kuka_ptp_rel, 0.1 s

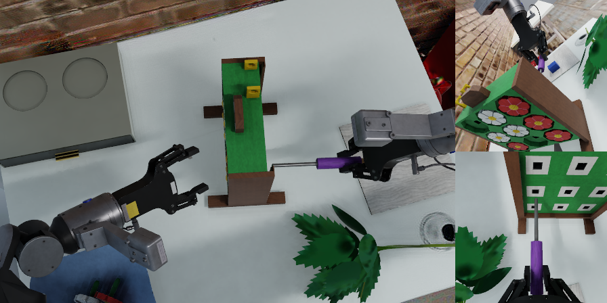R joints 53 85 -79 -107 40 9 47, 341 -236 119, 15 60 -78, 97 -23 1, 17. L joints -8 35 30 -95 12 -25 -42, 393 0 121, 26 -91 -33, -74 3 -67, 58. Camera 157 14 980, 28 -8 -96, -28 -96 0

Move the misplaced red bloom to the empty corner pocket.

R: GRIP(0.0)
L: PTP_REL {A1 -0.77, A2 -0.13, A3 0.42, A4 0.44, A5 0.38, A6 -0.84, A7 -0.70}
